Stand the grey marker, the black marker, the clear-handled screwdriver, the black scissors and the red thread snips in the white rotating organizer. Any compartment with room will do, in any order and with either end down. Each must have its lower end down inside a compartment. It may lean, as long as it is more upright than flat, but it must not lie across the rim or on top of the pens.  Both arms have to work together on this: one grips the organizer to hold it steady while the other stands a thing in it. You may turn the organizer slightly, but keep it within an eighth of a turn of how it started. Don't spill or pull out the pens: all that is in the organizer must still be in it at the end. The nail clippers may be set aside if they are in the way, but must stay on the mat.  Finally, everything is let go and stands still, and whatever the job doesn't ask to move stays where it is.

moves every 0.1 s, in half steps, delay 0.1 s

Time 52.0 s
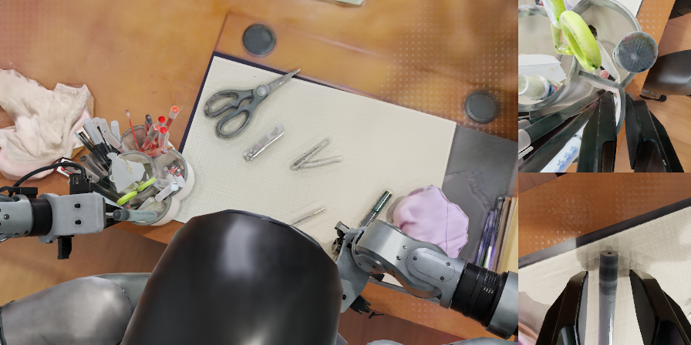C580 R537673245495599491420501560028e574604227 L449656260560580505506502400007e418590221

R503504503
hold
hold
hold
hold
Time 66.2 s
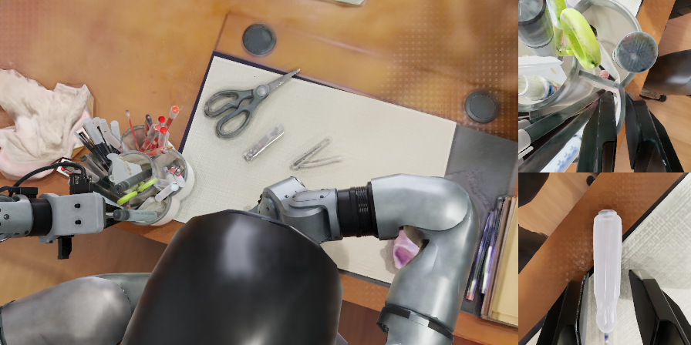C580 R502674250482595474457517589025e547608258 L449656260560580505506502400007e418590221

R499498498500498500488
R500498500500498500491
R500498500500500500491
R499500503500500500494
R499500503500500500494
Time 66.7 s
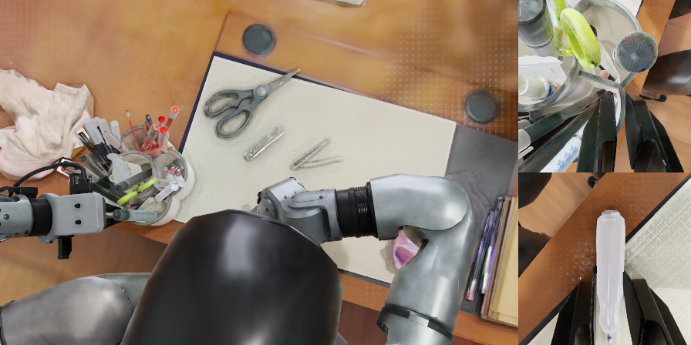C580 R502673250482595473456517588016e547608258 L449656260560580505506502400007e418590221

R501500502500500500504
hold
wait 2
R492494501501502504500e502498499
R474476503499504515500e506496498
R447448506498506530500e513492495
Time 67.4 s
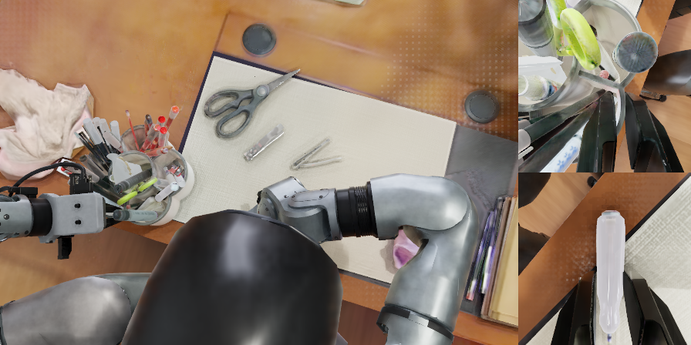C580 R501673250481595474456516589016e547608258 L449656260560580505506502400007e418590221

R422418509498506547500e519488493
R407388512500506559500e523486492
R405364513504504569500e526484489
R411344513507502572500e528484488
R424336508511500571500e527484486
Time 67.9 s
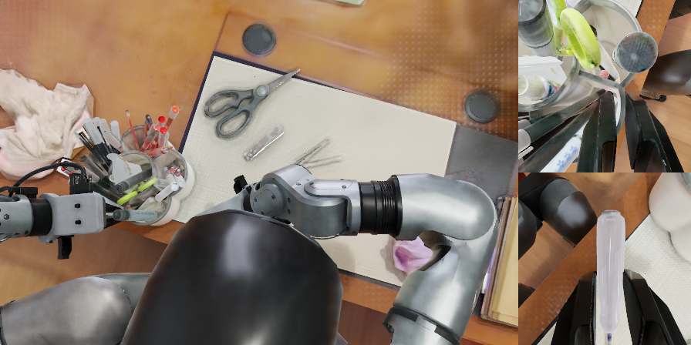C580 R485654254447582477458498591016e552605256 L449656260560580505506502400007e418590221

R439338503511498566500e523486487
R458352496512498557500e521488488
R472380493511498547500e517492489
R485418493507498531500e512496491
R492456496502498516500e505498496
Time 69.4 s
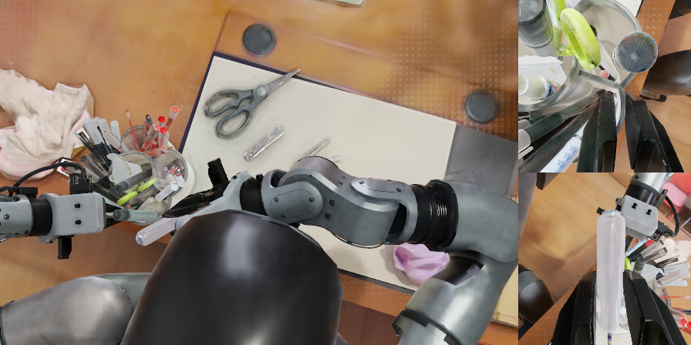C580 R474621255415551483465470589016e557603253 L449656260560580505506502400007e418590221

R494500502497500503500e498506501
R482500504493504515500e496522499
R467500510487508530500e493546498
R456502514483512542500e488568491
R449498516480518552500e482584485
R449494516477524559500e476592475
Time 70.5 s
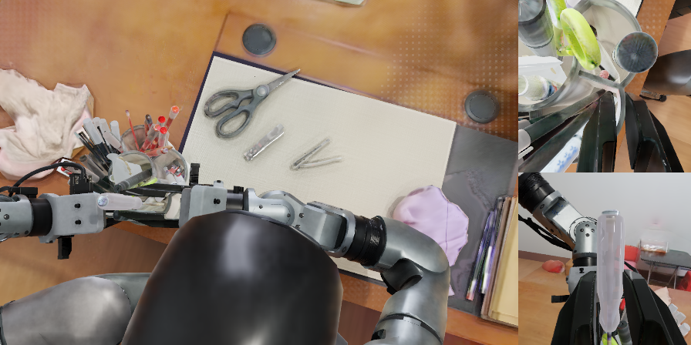C580 R459618261402483508509495599016e549631243 L449656260560580505506502400007e418590221

R495488491490512525500e480528475
R493492488498502511500e490512489
R495494485
R494496483
R494496483
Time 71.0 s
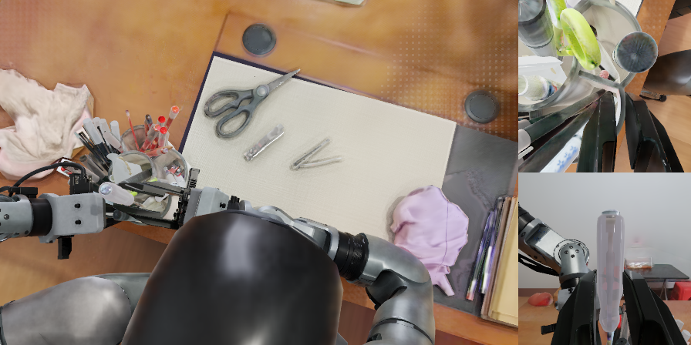C580 R458616263406470519518504598016e546637238 L449656260560580505506502400007e418590221

R494496483
R496496484
R498496490
R498498494
hold
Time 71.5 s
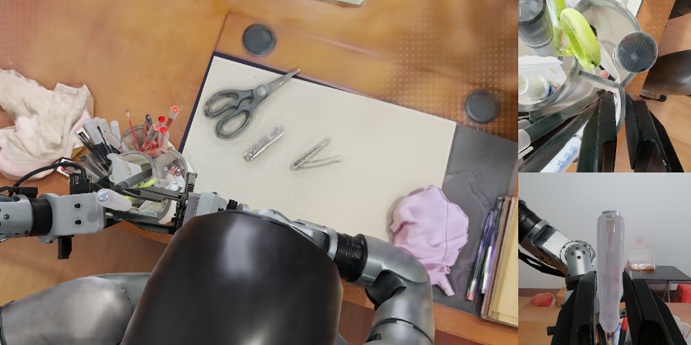C580 R458616261406470517517503599016e546637238 L449656260560580505506502400007e418590221

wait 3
R500512506500504500500e498504494
R496542518501510497500e492514484
R492580526504516492500e484522474
R490608519505516485500e480526467
R491612503508510482500e481522466
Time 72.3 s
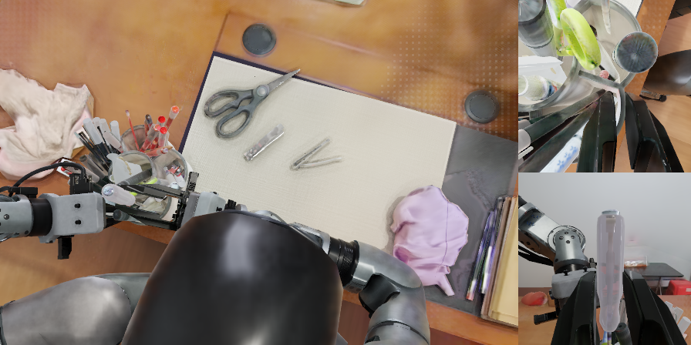C580 R457624263407472523523502597016e544639235 L449656260560580505506502400007e418590221

R493586492508504487500e485516476
R495544491505500492500e492506490
R498516494
R499504496
hold
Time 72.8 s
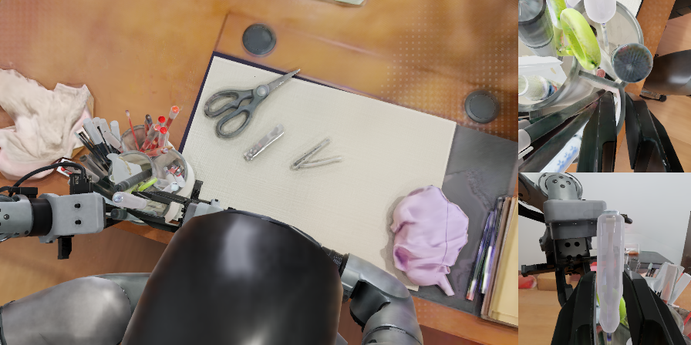C580 R456637263406477525526497597016e542642231 L449656260560580505506502400007e418590221

hold
hold
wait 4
R501502502500502500521
R501502502500502500521
R500500500500500500513
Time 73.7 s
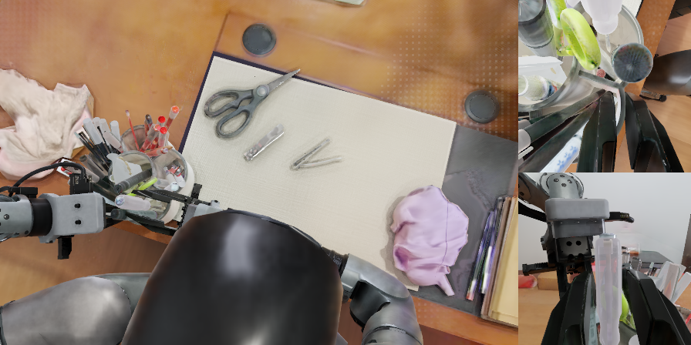C580 R456637263406478525526497597029e542642231 L449656260560580505506502400007e418590221

hold
hold
hold
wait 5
R505502502501500497500e505498502
R519508506507498489500e522490507
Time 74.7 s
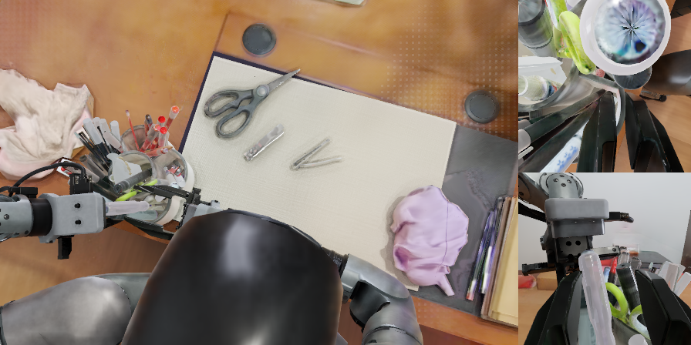C580 R456637263406478525526497597036e543641231 L449656260560580505506502400007e418590221

R539512509513494478500e545476513
R559510515518492468500e564462519
R570500517521490463500e573448520
R576492515522490460500e574438516
R574486511524490460500e570432511
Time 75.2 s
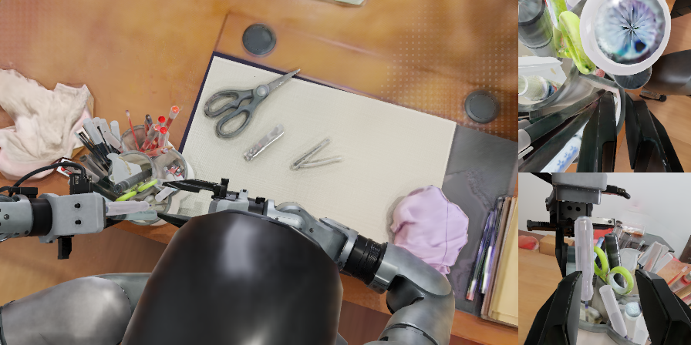C580 R467641264401498516516479596036e554634234 L449656260560580505506502400007e418590221

R567482510521492463500e557434505
R553482506516494469500e543444501
R534484505510498481500e525462499
R515490507505500492500e511482500
R505492509
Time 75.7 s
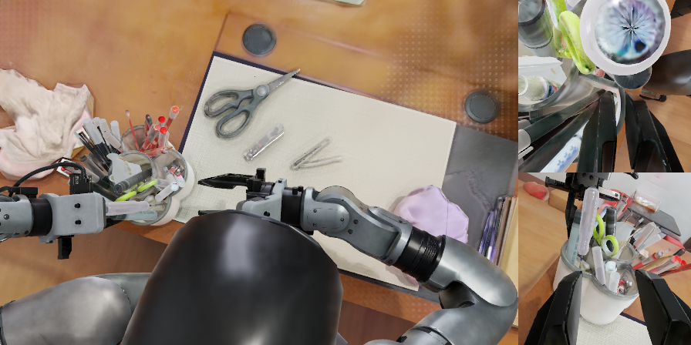C580 R480639265403521511503464593036e565622236 L449656260560580505506502400007e418590221

R504494511
R504494511
R504494511
R505494513
R504496511
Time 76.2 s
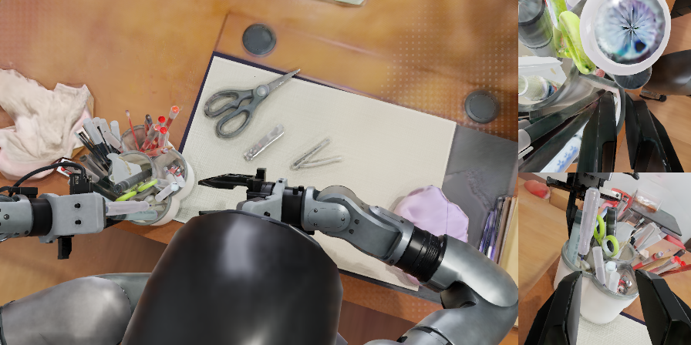C580 R480639265403521510502464593036e565622236 L449656260560580505506502400007e418590221

R505498507
R503500503
hold
hold
hold
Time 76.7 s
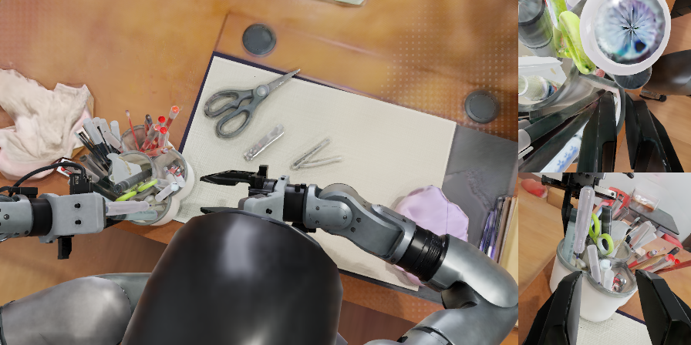C580 R480639266403521512503464593036e565622236 L449656260560580505506502400007e418590221

R499502503e498500501
R499508509501500497500e496500506
R497516516504498492500e492500513
R497526522506496487500e486500520
R496538529506494481500e482500526
R497548539508492476500e475500532
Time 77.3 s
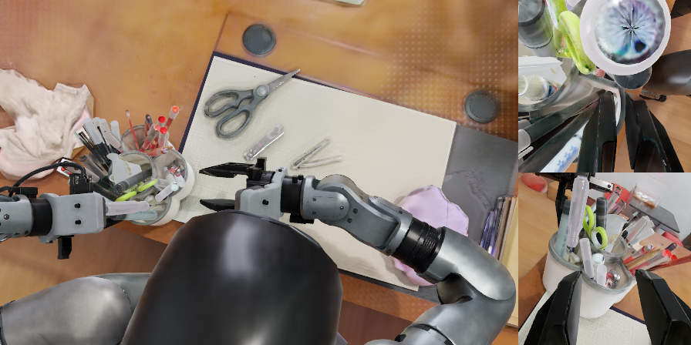C580 R480641269404525511501462592036e563621239 L449656260560580505506502400007e418590221

R499554545509492471500e471496538
R504560552509492467500e467494539
R505560556509492465500e464490541
R508562559509492461500e458488543
R512562562508492459500e455484542
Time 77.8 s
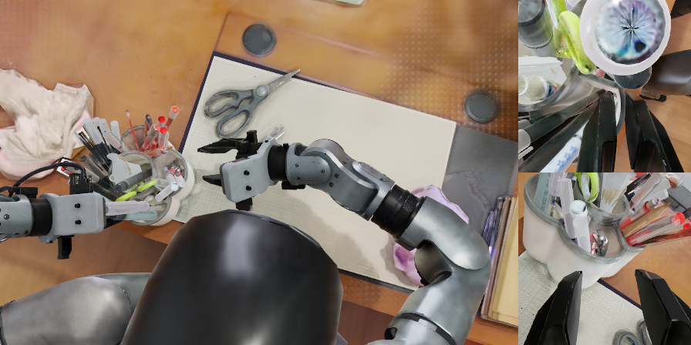C580 R479651280410544506486458589036e556620247 L449656260560580505506502400007e418590221

R516560562510494456500e453482540
R522554562509494454500e450480537
R528548560508496452500e448478534
R533542561508496450500e447476530
R538534559508498450500e448474527
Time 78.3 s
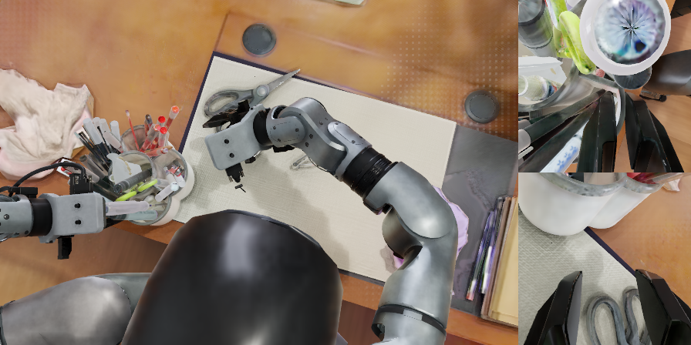C580 R481661292428569504466460585036e545616256 L449656260560580505506502400007e418590221

R541526555508500452500e451474522
R544518550509502454500e453476517
R542512545508502457500e456478514
R543506542507504461500e459480511
R541502536507504466500e464482507
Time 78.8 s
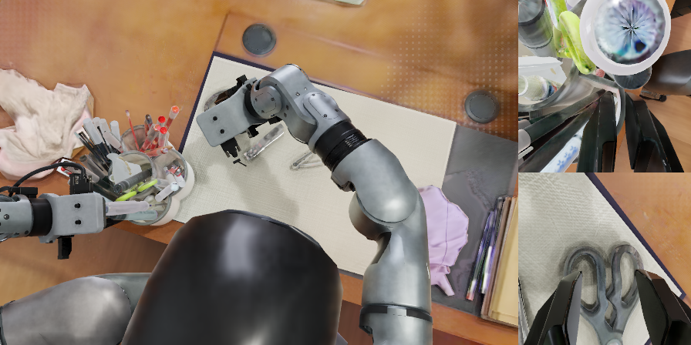C580 R487665302452588507453468583036e534611260 L449656260560580505506502400007e418590221

R537500531506504470500e472484504
R532498523506504476500e478488504
R526498518504502482500e488490502
R519500512504502488500e494494500
R514500510504500492500
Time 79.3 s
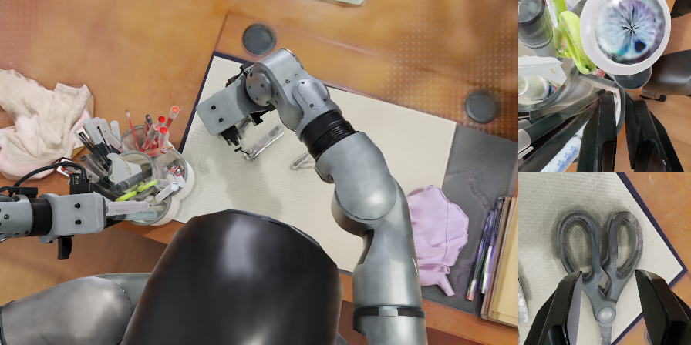C580 R491664306465593509450474583036e529609261 L449656260560580505506502400007e418590221

R516500509504502492500
R511500507504500494500
R508500505504500494500
R508500505
R503500503
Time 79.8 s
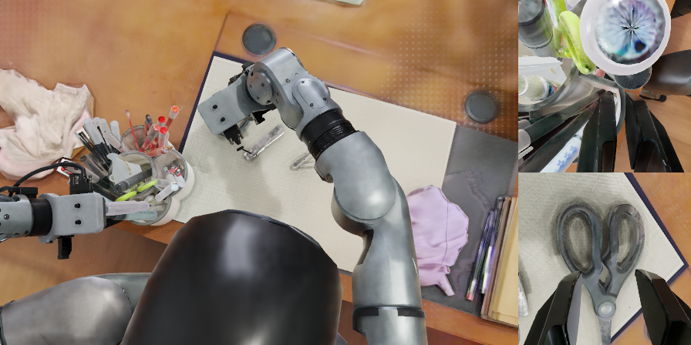C580 R493664307468594510450474582036e528608261 L449656260560580505506502400007e418590221

hold
hold
hold
hold
R489520498503500497500e486510497
R466556493511500494500e462528490
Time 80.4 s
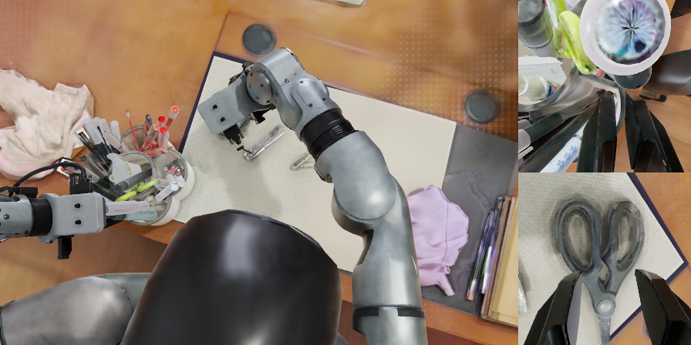C580 R493664307469594511449473582036e528609261 L449656260560580505506502400007e418590221

R459570492514502493500e457534486
R482546496511504494500e473522491
R503518503505504496500
R504508501
R499506496
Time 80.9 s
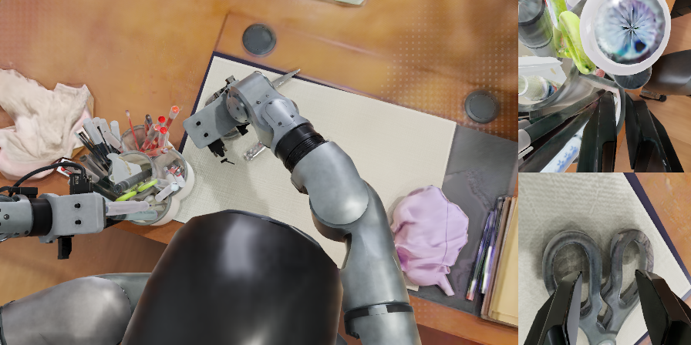C580 R487673306472594518448469580036e523612260 L449656260560580505506502400007e418590221

R499504496
R501504496
R501504497
hold
hold
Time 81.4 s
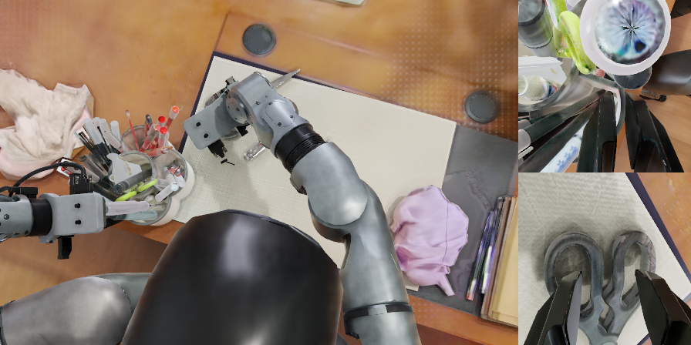C580 R487673306472594518448469580036e523613260 L449656260560580505506502400007e418590221

hold
R499502498500500500464
R499502498500500500464
R498500501500500500479
R499500498498500501493
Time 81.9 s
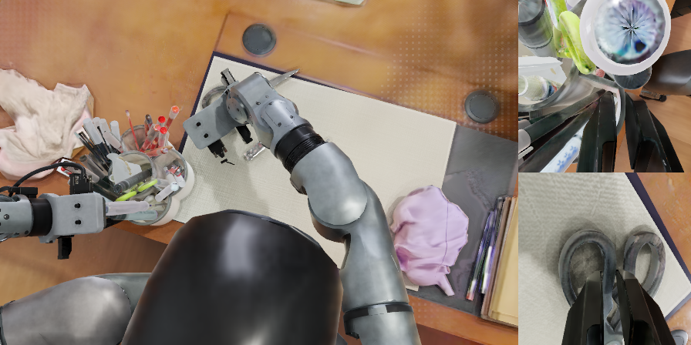C580 R487673306472594518448469580008e523613260 L449656260560580505506502400007e418590221

R501500497498500501493
R499500498498500501493
hold
hold
hold
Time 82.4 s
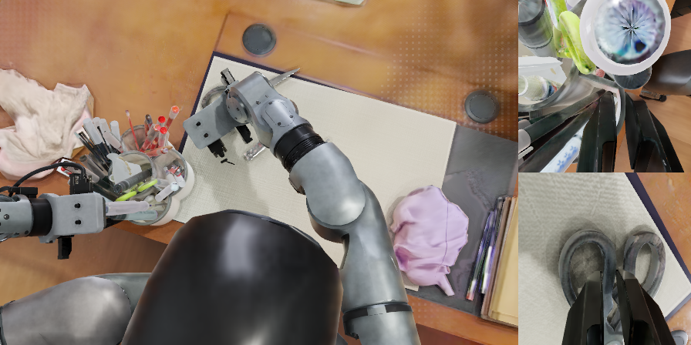C580 R487673306472594518448469580008e522613260 L449656260560580505506502400007e418590221

hold
R504500494500494500493
R509500490500488500493
R509500488500488500493
R507500491502486499493
R507502491502488499493
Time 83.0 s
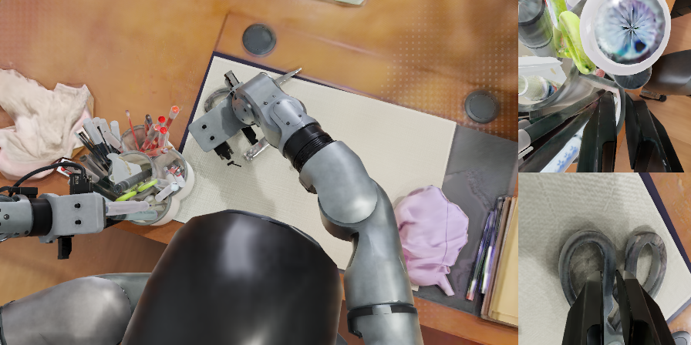C580 R489673305471594516445470578008e526612260 L449656260560580505506502400007e418590221

R510500492502486499493
R510500492501488497493
R511502494503488497493
R509500497503490497493
R509500497503490497493
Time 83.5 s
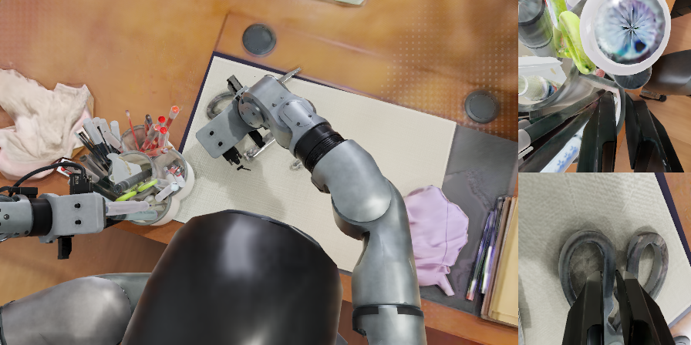C580 R490673303469594513440470574008e529612260 L449656260560580505506502400007e418590221

R509500497501492497493
R509500497502492499493
R510500498502492499493
R510500498504492499493
R510500498503492497493
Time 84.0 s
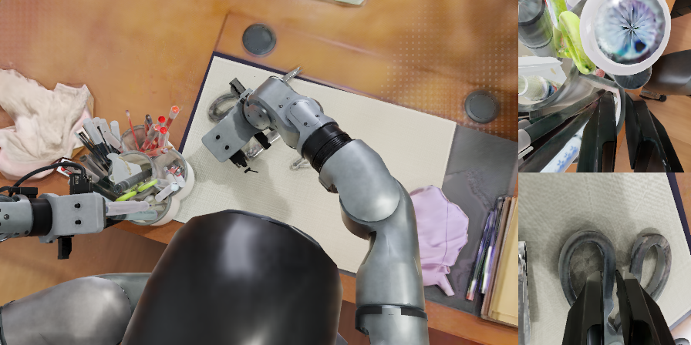C580 R492673302468594511436470571008e531612261 L449656260560580505506502400007e418590221

R509500497503492497493
R508500497501492497493
R508500497502492499493
R510500498502492499493
R510500498504494499493
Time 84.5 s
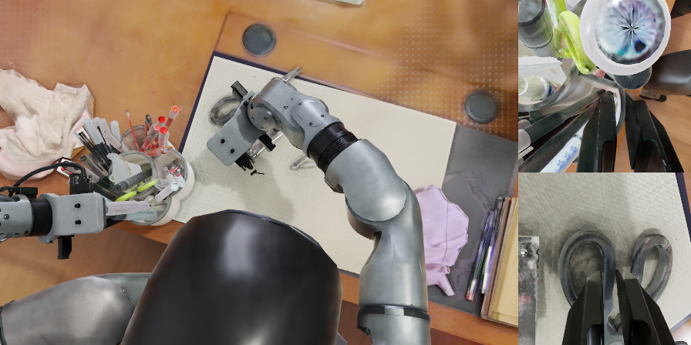C580 R493673301468594510433470567008e533611261 L449656260560580505506502400007e418590221

R507500502
R505500502
R503500503
R503500503
R501500504
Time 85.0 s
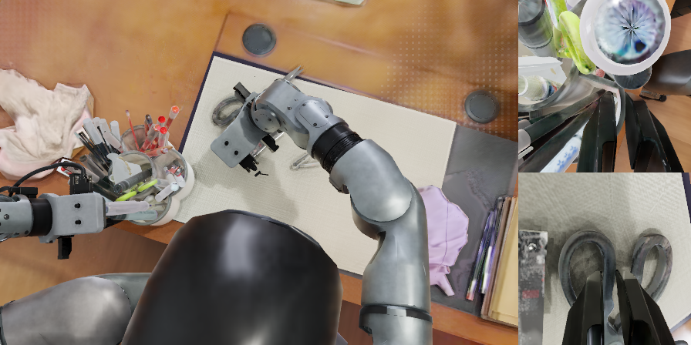C580 R494673300468594510431469566008e534611260 L449656260560580505506502400007e418590221

R503500503
R503500503
hold
hold
hold
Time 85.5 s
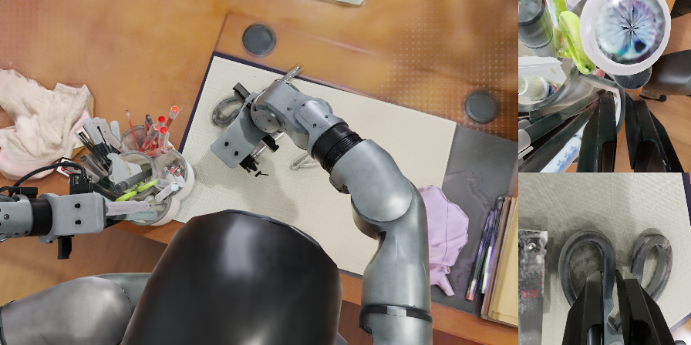C580 R493673300468594510431469565008e534611261 L449656260560580505506502400007e418590221

R495492508502504489537
R490486512503508480537
R486482514503508480527
R491486512506512475507
R496488508508514469500
R500490506509516465500
